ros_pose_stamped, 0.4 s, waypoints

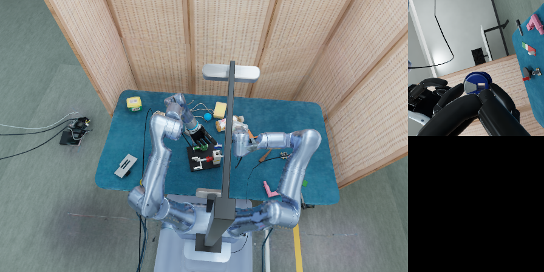R 351 -49 343, -13 67 -73, 93 -17 -32, 42, tips -33 96 116, -52 128 136, -52 87 95, -55 85 65, -70 83 53. L 343 0 290, -27 -96 -2, 29 -6 -96, 35, tips 22 99 118, 45 123 139, 38 76 82, 48 74 63, 62 70 51. Camera -155 32 1297, 47 2 -88, 8 -100 2
right_pose: {position: {x: 0.3507, y: -0.0489, z: 0.3435}, orientation: {x: -0.750, y: -0.552, z: -0.155, w: 0.330}}
right_gripper: {position: 0.0420}
right_thumb: {thumb_x: -0.0334, thumb_y: 0.0962, thumb_z: 0.1159}
right_index: {index_x: -0.0522, index_y: 0.1280, index_z: 0.1358}
right_middle: {middle_x: -0.0525, middle_y: 0.0869, middle_z: 0.0950}
right_ring: {ring_x: -0.0551, ring_y: 0.0847, ring_z: 0.0648}
right_little: {little_x: -0.0704, little_y: 0.0828, little_z: 0.0531}
left_pose: {position: {x: 0.3428, y: -0.0003, z: 0.2901}, orientation: {x: 0.201, y: 0.686, z: -0.699, w: 0.008}}
left_gripper: {position: 0.0354}
left_thumb: {thumb_x: 0.0221, thumb_y: 0.0985, thumb_z: 0.1177}
left_index: {index_x: 0.0447, index_y: 0.1235, index_z: 0.1391}
left_middle: {middle_x: 0.0382, middle_y: 0.0760, middle_z: 0.0824}
left_ring: {ring_x: 0.0483, ring_y: 0.0745, ring_z: 0.0633}
left_little: {little_x: 0.0623, little_y: 0.0700, little_z: 0.0512}

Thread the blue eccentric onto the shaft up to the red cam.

right_pose: {position: {x: 0.3453, y: -0.0270, z: 0.3371}, orientation: {x: -0.700, y: -0.661, z: -0.128, w: 0.238}}
right_gripper: {position: 0.0484}
right_thumb: {thumb_x: -0.0332, thumb_y: 0.0965, thumb_z: 0.1155}
right_index: {index_x: -0.0521, index_y: 0.1274, index_z: 0.1357}
left_pose: {position: {x: 0.3428, y: -0.0003, z: 0.2902}, orientation: {x: 0.201, y: 0.686, z: -0.699, w: 0.008}}
left_gripper: {position: 0.0000}
left_thumb: {thumb_x: 0.0222, thumb_y: 0.0983, thumb_z: 0.1181}
left_index: {index_x: 0.0447, index_y: 0.1232, index_z: 0.1391}
left_little: {little_x: 0.0623, little_y: 0.0700, little_z: 0.0511}
